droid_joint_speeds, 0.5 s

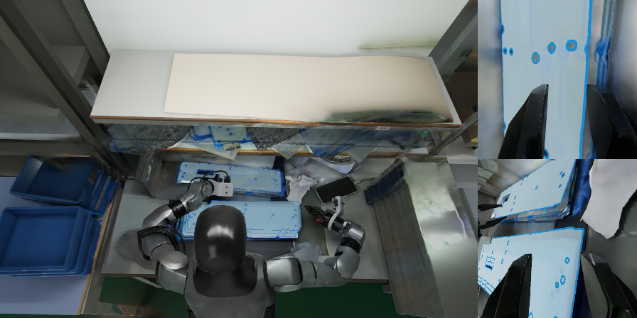R joints -16 -61 -5 39 62 45 74, 254 -290 84, 63 69 -36, 16 -57 -81, 33. L joints -67 42 -64 6 -1 32 -34, 367 37 41, 47 -41 -79, -84 7 -54, 26. Camera -101 -15 1084, 49 -2 -87, 0 -100 2

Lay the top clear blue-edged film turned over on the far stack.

[-0.36, 0.02, 0.27, 0.39, -0.21, 0.15, 0.15, 0.54, 0.03, 0.13, 0.02, -0.37, -0.05, 0.25, -0.02, 0.58]
